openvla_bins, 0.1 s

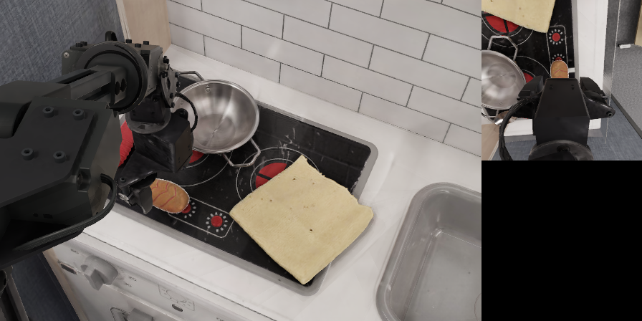R -81 16 652, -1 57 82, -52 70 -49, 56. Camera 598, 0 -55 -83

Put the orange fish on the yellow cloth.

129 130 131 129 128 127 255
